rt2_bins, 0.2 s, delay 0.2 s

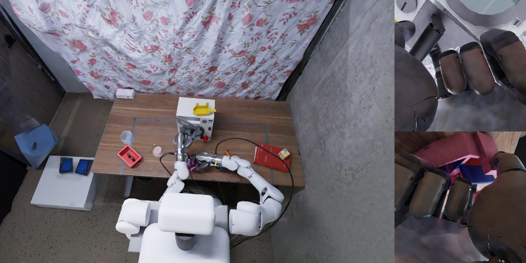R 395 16 42, -35 49 -80, -81 -58 0, 30, tips -63 -142 232, -63 -184 231, -25 -141 141, -5 -144 132, 11 -151 128. L 551 23 266, 70 -70 -17, 71 71 0, 13, tips -66 152 213, -68 177 217, -35 149 126, -21 153 116, -2 162 108. Camera -126 -21 1383, 52 2 -86, 7 -100 2

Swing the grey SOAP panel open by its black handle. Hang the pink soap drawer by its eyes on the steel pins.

0 128 128 128 128 128 128 201 128 128 128 128 128 128 128 128 128 128 128 128 128 128 128 117 144 128 128 127 112 224 128 128 128 128 128 128 128 128 128 128 128 128 128 128 128
